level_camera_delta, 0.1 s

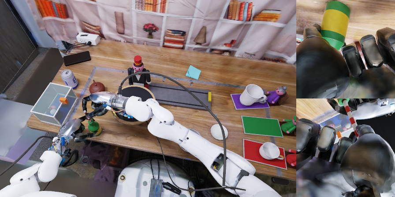R -264 685 372, -82 44 -38, 42 0 -91, 5, tips 47 -160 232, 46 -174 232, 36 -145 142, 59 -145 137, 72 -151 118. L -263 828 371, 60 75 27, -41 -1 91, 49, tips -47 145 226, -48 207 224, -21 160 127, 2 159 126, 18 171 111. Camera 884, 0 84 55, 100 0 0

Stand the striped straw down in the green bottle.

R500516501500500500495t500500500i500500500 L495504500499499501453t500500500i500500500
